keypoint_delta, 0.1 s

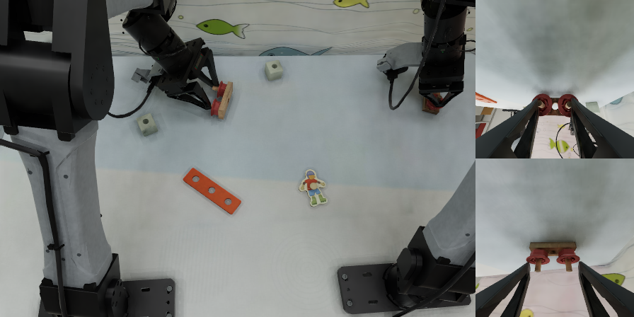R 410 532 389, 45 88 -12, 26 0 96, 71. L -41 544 372, 55 81 -19, 28 4 96, 49. Camera 574, 3 92 40, 100 -3 0

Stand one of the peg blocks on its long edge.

R500500500499500495501500504 L500499505493504492497503505
